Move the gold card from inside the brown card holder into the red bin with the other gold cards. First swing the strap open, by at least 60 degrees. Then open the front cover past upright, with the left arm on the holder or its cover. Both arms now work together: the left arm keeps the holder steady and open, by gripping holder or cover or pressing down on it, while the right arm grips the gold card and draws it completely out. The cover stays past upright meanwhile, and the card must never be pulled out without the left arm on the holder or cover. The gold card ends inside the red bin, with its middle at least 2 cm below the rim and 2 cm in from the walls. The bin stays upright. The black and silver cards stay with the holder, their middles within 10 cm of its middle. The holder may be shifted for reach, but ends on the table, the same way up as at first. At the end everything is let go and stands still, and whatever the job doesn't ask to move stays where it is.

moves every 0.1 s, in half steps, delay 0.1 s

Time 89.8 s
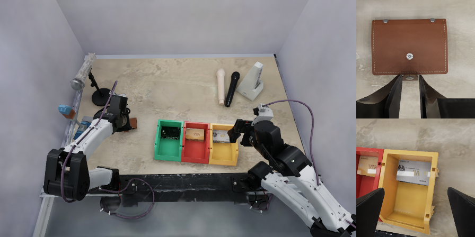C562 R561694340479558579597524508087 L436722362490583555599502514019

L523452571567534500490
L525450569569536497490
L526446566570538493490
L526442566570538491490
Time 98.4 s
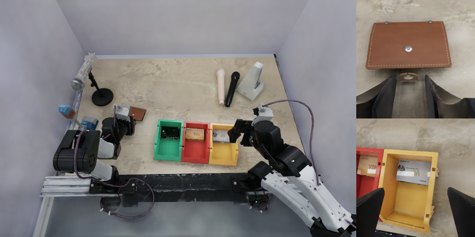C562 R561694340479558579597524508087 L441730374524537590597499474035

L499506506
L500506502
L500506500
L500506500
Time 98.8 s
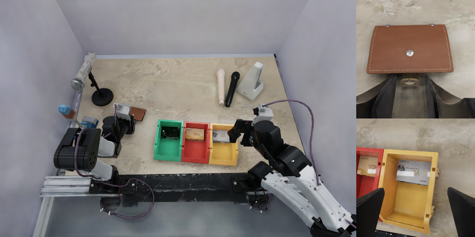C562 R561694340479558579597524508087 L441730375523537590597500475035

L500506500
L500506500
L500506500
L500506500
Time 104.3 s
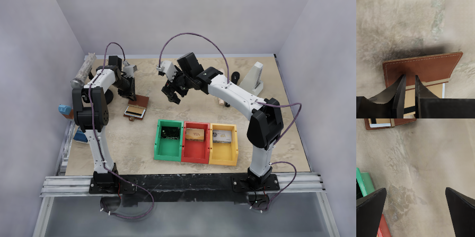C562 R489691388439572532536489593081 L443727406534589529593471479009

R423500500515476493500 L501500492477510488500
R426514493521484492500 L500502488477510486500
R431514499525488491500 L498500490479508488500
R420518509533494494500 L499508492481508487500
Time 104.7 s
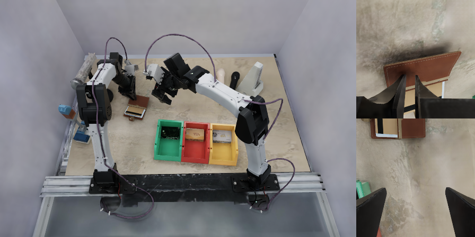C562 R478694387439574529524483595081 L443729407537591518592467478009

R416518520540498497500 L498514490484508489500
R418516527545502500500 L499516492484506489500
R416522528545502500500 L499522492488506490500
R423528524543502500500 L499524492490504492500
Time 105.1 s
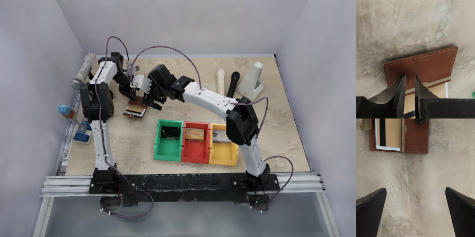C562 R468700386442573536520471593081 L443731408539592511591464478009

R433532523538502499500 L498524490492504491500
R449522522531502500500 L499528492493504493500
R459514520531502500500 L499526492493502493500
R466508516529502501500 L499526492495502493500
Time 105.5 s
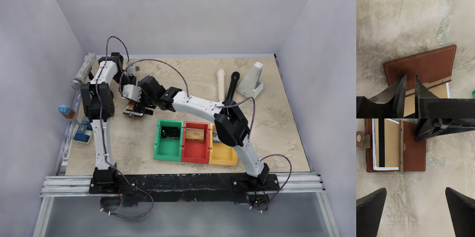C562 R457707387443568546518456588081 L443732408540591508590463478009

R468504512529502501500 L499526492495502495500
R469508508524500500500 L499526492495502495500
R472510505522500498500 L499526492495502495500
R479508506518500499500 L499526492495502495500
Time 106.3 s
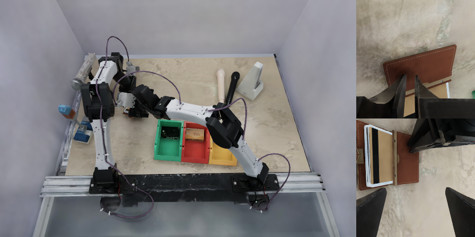C562 R451711388445560558517440578081 L443732408540591508590462478009

R488506502510500500500 L498526490495502495500
R492500503507500503500 L499526492495502495500
R494496503507500503500 L499526492495502495500
R494496503 L499526492495502495500
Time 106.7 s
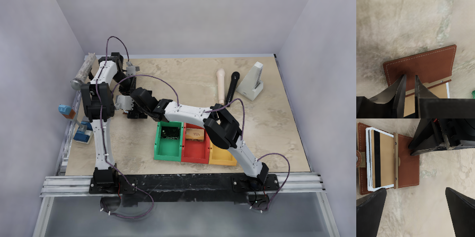C562 R450712388446559560516437576081 L443732408540591508590462478009

R494496503 L499526492495502495500
R494494503 L499526492495502495500
R494496501 L499526492495502495500
R496496501 L499526492495502495500
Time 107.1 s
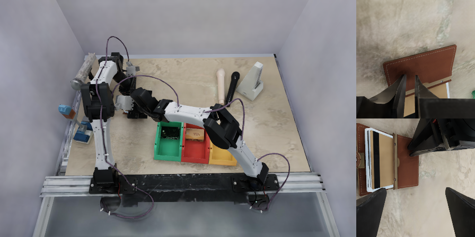C562 R450712388445558560517437576081 L443732408540591508590462478009

R496498501 L499526492495502495500
L499526492495502495500
R496498499 L499526492495502495500
R496498499 L499526492495502495500
R496498499 L499526492495502495500
R496498499 L499526492495502495500
R496498499 L499526492495502495500
R496498499 L498526490495502495500
R496498499 L499526492495502495500
R496498499 L499526492495502495500
L499526492495502495500
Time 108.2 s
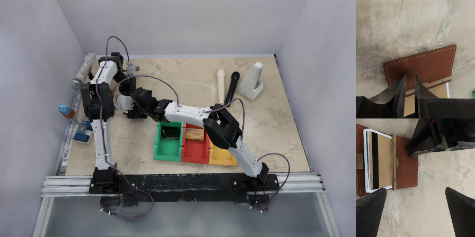C562 R450712389445557561517436575081 L443732408540591508590462478009

L499526492495502495500
L498526490495502495500
L498526490495502495500
L499526492495502495500
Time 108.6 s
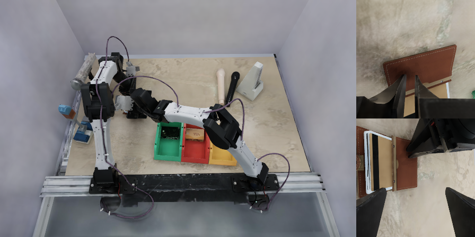C562 R449711388445557561517436575081 L443732408540591508590462478009

L499526492495502495500
L498526490495502495500
R490522488 L499526492495502495500
R477540474500502500500 L499526492495502495500
R477540474 L499526492495502495500
R482546479 L499526492495502495500
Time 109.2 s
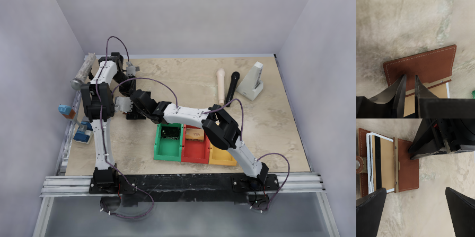C562 R448712388445556562517435574081 L443732408540591508590462478009

R490540492 L499526492495502495500
R496532503499506504500 L499526492495502495500
R496530501499506504500 L499526492495502495500
R500534500497506505500 L499526492495502495500
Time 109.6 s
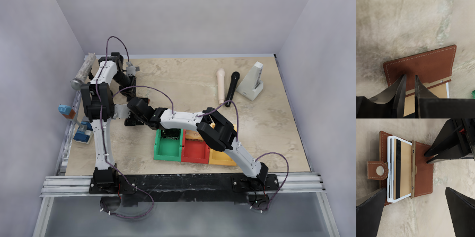C562 R445719384445557561515434574081 L443732408540591508590462478009

R502538498496504503500 L499526492495502495500
R504536497494504501500 L499526492495502495500
R504534497494504501500 L499526492495502495500
R504528497494504501500 L499526494495502497500
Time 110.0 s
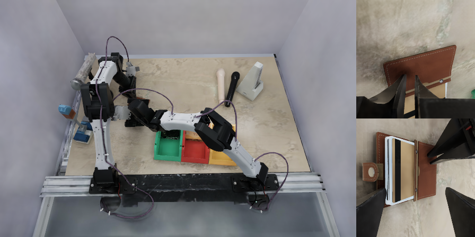C562 R445723384445555562517434573081 L443732408541591508590461479009

R504522497 L499524494495502497500
R504508497 L499524494
R506496497494502499500 L499524494
R506496497494502499500 L499524494
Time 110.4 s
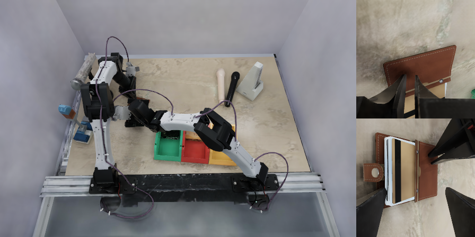C562 R445723384445555563517434573081 L443732408541591507590461479009

R505498495494502499500 L499524494
R505498495494502499500 L499524494
R503498495494502499500 L499524494
R506498497494502499500 L499524494
R506498497494502499500 L499524494
R505498495494502499500 L499524494
R506498497494502499500 L499524494
R506498497494502499500 L499524494
R505498495494502499500 L499524494
R506498497494502499500 L499524494
R505498495494502499500 L499524494
R505498495494502499500 L499524494
R506498497494502499500 L499524494
R506498497494502499500 L499524494
R503498495494502499500 L499524494
R505498495494502499500 L499524494
R506498497494502499500 L499524494
R505498495494502499500 L499524494
R503498495494502499500 L499524494
R506498497494502499500 L499524494
R506498497494502499500 L499524494
R506498497494502499500 L499524494
R503498495494502499500 L499524494
R506498497494502499500 L499524494
R504492497 L499524494
R504488497 L499524494
R503488495496502499460 L499524494
R503488495496502499460 L499524494
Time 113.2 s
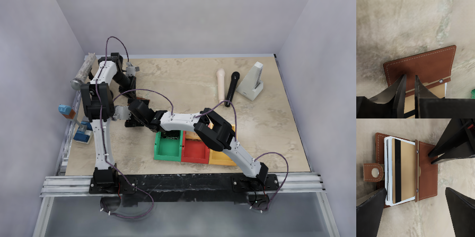C562 R445723384445555563518434573081 L443732408541591507590461479009

R502486498496502499460 L499524494
R502476510501504504460 L497526492
R502476510501504504462 L497526492
R500472512501504506479 L497526492
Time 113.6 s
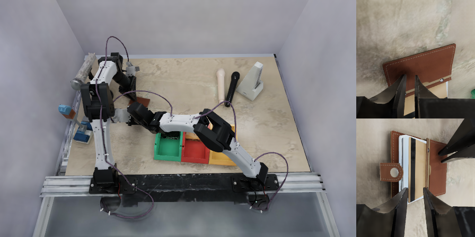C562 R445725381446559560515436576013 L443732408542591508589461478009

R501472516503504506500 L497526492
R503472516 L497526492
R503472516 L497526492
R503472516 L497526492
R503472516 L497524492
R503474516 L497526492
R503474516 L497526492
R503474514 L497526492
R503474514 L497526492
R503474514 L497526492
R503474514 L497524492
R503474514 L497524492
R503474514 L497526492
R503476514 L497526492
R503476514 L497524492
R502476512 L497526492
R502476512 L497526492
R502476512 L497526492
R502476512 L497526492
R502476512 L497524492
R502478512 L497526492
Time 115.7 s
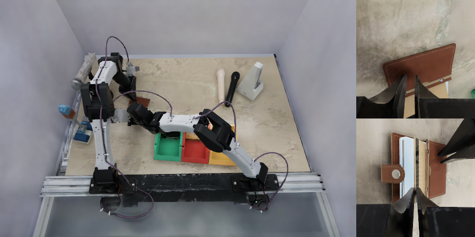C562 R445725381445558560515436575004 L443732408542591508589461478009

R502480510 L497526492
R499484508 L497526492
R499488504 L497526492
R498490502 L496526491
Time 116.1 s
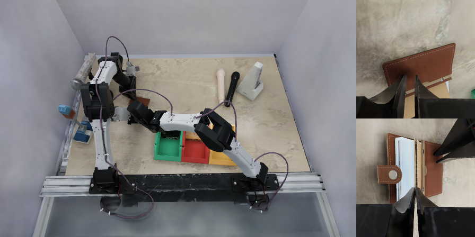C562 R445723382445558561516436575003 L443732408542590508589461478009

R498492502 L497526492
R498492502 L496526491
R498492502 L496526491
R497482494500504502499 L497526492
R497472486500506502499 L496526491
R512460475500508500499 L496526491
R526448463498510500499 L497526492
R555434455494516501499 L497526492
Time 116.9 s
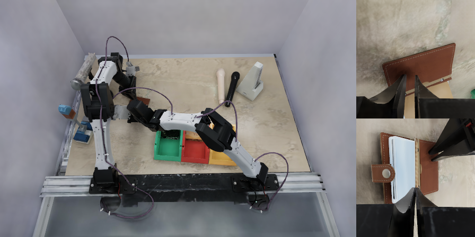C562 R446722383447557562518436574002 L443732408542590508589461478009

R582434450490520500499 L496526491
R607442454483528497500 L496526491
R618448456479534496500 L497526492
R616450456475538496500 L496526491
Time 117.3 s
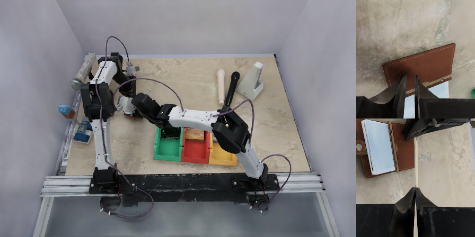C562 R458704381454556569529437572002 L443732408542590508589461478009

R618446456473544497500 L496526491
R620476454471542495500 L497526492
R613506451472540491500 L497526492
R595522452474534493500 L497526492
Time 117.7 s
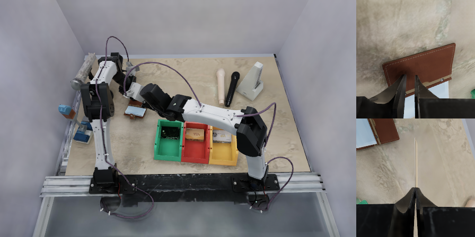C562 R475689379465560572547444569002 L443732408542590508589461478009

R589536441476530492500 L496526491
R589546433476528490500 L497526492
R592548426478526490500 L497526492
R572544436482520491500 L496526491
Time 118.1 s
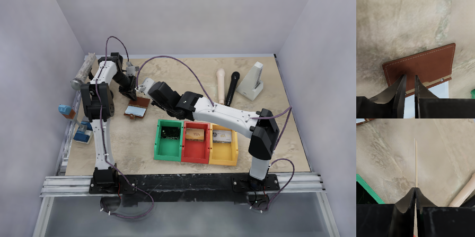C562 R488686374475565572558451565002 L443732408542590508589461478009

R568540430482520493500 L496526491
R566540427482520493500 L496526491
R574544415482522491500 L497526492
R557544424484516491500 L497526492
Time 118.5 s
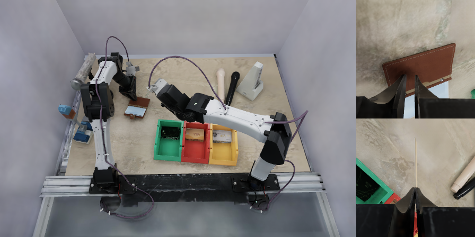C562 R499686368482568571567456560002 L443732408542590508589461478009

R552544417486516490500 L497526492
R549546414486518490500 L497526492
R555552402484520489500 L496526491
R558554394484520489500 L497526492
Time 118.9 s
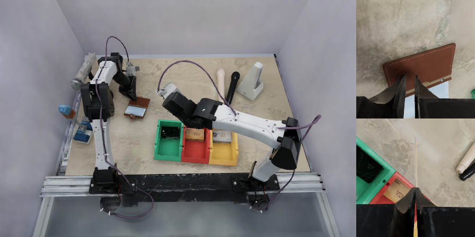C562 R506685358486571569573460556002 L443732408542590508589461478009

R560552393486522488500 L497526492
R558552398486520488500 L497526492
R549548416489518486500 L497526492
R546548428491516485500 L497526492
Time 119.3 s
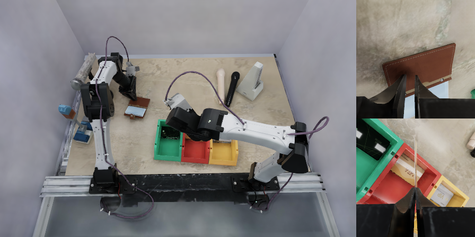C562 R511687345489574566579466551002 L443732408542590508589461478009

R543546437493514485500 L497526492
R542548441493512483500 L497524492
R539544448493510483500 L497526492
R537540457495508483500 L497526492
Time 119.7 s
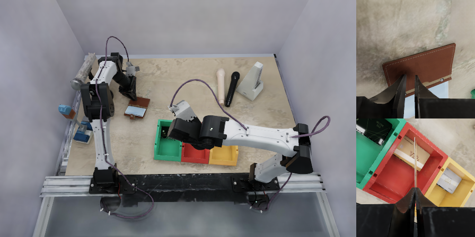C562 R515689337492576564583469547002 L443732408542590508589461478009

R532538466497506482500 L497526492
R533538468498504480500 L497526492
R531538468498504480500 L497526492
R531540468498504480500 L497524492
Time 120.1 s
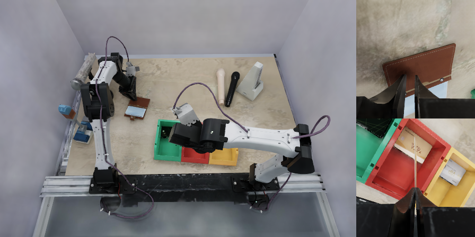C562 R516689334493577563585471544001 L443732408542590508589461478009

R531540468498504480500 L497524492
R531538472498502480500 L497524492
R529536478498500480500 L497526492
R527534483500498480500 L497524492
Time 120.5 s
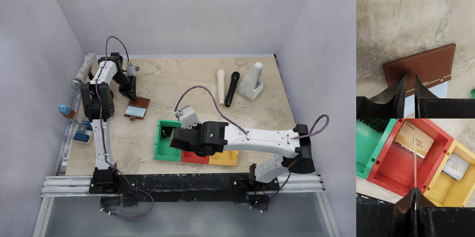C562 R517690331494578563586472542001 L443732408542590508589461478009

R526532485500498480500 L497524492
R526532485500496480500 L497526492
R524532485500496478500 L497524492
R524532485500496478500 L497524492
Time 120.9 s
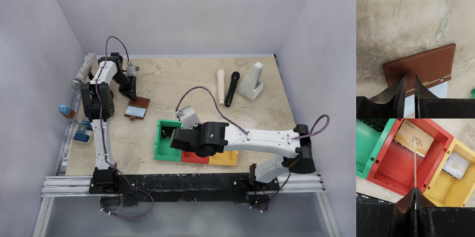C562 R517691331495578562587473541001 L443732408542590508589461478009

R522530486500496478500 L497526492
R522530486500496478500 L497524492
R522530486500496478500 L497526492
R522530486500496480500 L497524492
R520530486500496480500 L497524492
R520530486500496480500 L497524492
R520530486500496480500 L497526492
R520530486500494480500 L497524492
R520530486500494480500 L497524492
R520528488500496480500 L497524492
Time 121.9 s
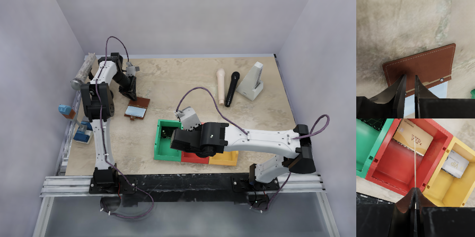C562 R518691331496578562587472541001 L443732408542590508589461478009

R517524493501496482500 L497524492
R517524493501498482500 L497524492
R515524493501498484500 L497524492
R515524493501498484500 L497524492
R515524493501496484500 L497524492
R515524493501496484500 L497524492
R515524493501496484500 L497526492
R515522493501496484500 L497524492
R513522494501496484500 L497524492
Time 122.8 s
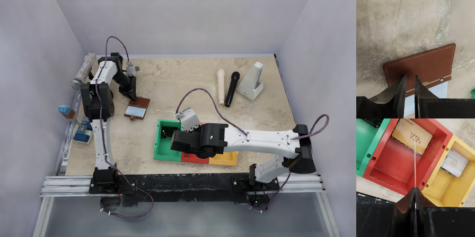C562 R519692330497578562586471542001 L443732408542590508589461478009

R513520494499496486500 L497526492
R509518494499498486500 L497526492
R509518494499498486500 L497524492
R509538492497512486500 L497524492
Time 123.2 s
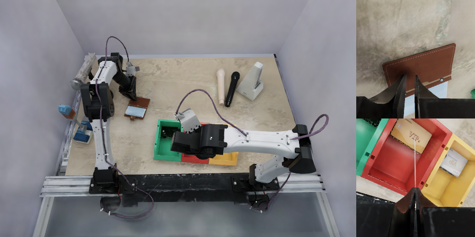C562 R519692330497578562586469542001 L443732408542590508589461478009

R506558489494526489500 L497524492
R504580489490536490500 L497524492
R506592491488542490500 L497526492
R511572492490532492500 L497524492
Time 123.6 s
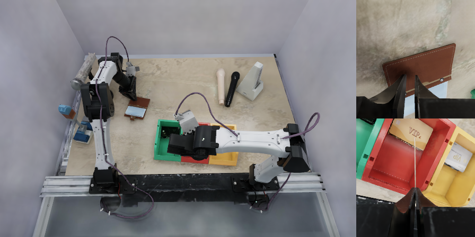C562 R518698329505579561589469534001 L443732408542590508589461478009

R508570490489532494500 L497524492
R506564491489530496500 L497524492
R506566491487528494500 L497524492
R507564493486526492500 L497526492
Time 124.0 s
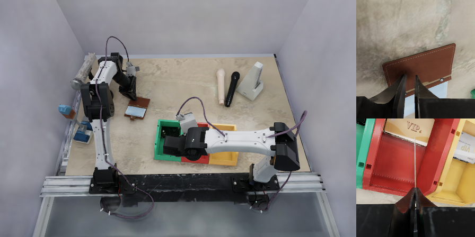C562 R519705330513580558593470521001 L443732408542590508589461478009

R504558491487522494500 L497524492
R502550491489518494500 L497524492
R502546489489516494500 L497524492
R504540489491512494500 L497524492
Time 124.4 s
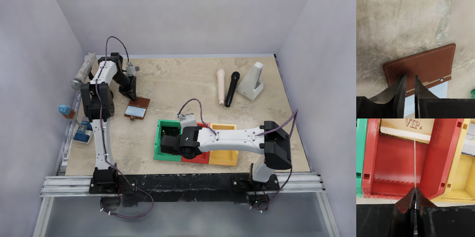C562 R519710330519582555595470512001 L443732408542590508589460478009

R504538491489512494500 L497524492
R504538491489512494500 L497524492
R505540493488514492500 L497524492
R504536491490510492500 L497524492
